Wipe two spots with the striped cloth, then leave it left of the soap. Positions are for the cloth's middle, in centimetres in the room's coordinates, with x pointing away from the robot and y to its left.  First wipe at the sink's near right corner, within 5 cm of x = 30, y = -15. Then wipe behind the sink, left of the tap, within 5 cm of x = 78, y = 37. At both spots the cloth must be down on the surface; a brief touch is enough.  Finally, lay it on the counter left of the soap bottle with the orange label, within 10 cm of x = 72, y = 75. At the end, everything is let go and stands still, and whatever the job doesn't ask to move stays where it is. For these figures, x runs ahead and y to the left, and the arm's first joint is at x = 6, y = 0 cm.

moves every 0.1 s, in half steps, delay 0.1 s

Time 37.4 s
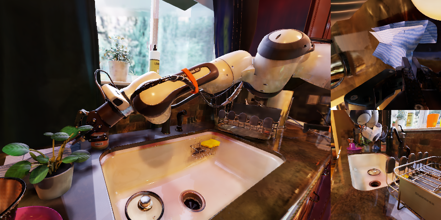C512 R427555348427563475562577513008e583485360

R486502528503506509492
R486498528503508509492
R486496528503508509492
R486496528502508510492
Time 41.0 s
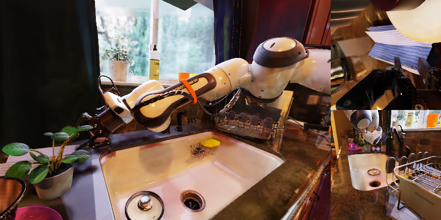C512 R426559351424560478559580512032e583489360

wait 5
R508492501500500500505
R516484504500500500505
R533460511500500500511
R548440517500500498507
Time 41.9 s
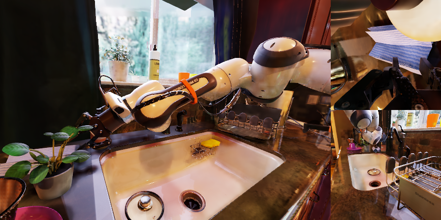C512 R426558351423560478559580511038e583488361

R558414519503500494517
R560398515505502491511
R555386508508506485519
R551380499509508479511
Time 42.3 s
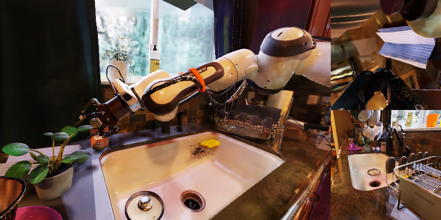C512 R432544355422559480558581510056e590477363

R545380497510510475516
R542380500512512473507
R538406506511512477505
R533432511509512481500
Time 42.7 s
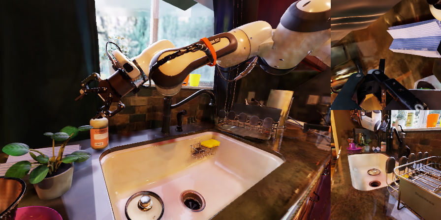C512 R435525354426566485565575510072e594462358

R525468510506508485500
R517492507504504488500
R512504504503502492500
R508506503501502494500
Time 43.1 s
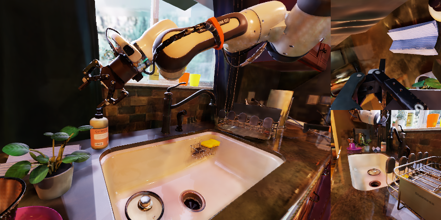C512 R438520355428569489568572510072e596455355

R506504501
hold
R502496500
R502494498
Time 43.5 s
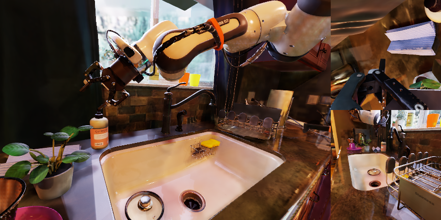C512 R438521355429570489569572510072e596455354

R500496500
hold
hold
hold
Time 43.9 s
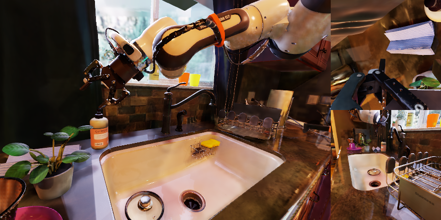C512 R439520355430571490570571510072e597454353

hold
hold
hold
hold
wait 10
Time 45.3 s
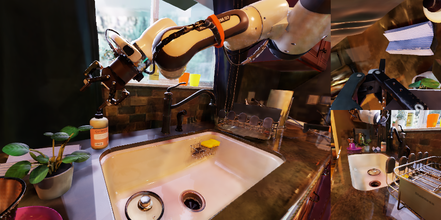C512 R439521355430571490570570510072e596454353

done
